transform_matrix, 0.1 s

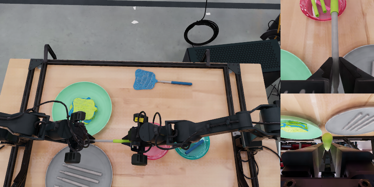R -20 25 132, 1 79 -61, -100 1 1, 12. L -19 149 130, 0 -66 -75, -100 1 -1, 8. Camera -189 -28 1021, 37 0 -93, 2 -100 1
right matrix: -0.014 -1.000 0.007 -0.020 -0.611 0.014 0.791 0.025 -0.791 0.007 -0.611 0.132; gripper: 0.012
left matrix: -0.010 -1.000 -0.002 -0.019 -0.748 0.009 -0.664 0.149 0.664 -0.006 -0.748 0.130; gripper: 0.008

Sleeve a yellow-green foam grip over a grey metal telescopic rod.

right matrix: -0.015 -1.000 0.007 -0.020 -0.586 0.014 0.810 0.027 -0.810 0.008 -0.586 0.132; gripper: 0.000
left matrix: -0.010 -1.000 -0.001 -0.019 -0.726 0.008 -0.688 0.147 0.688 -0.006 -0.726 0.129; gripper: 0.000
